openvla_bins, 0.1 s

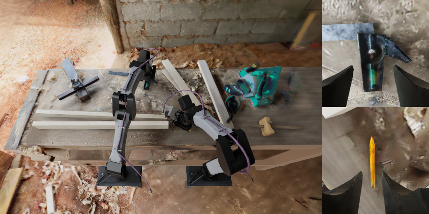R 129 108 973, -27 28 92, 38 -85 37, 30. L -87 -178 1120, 12 -3 99, 98 14 -11, 62. Camera 953, -1 -46 -89

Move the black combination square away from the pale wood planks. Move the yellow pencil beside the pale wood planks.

128 129 131 125 130 127 89 117 128 123 127 127 125 182
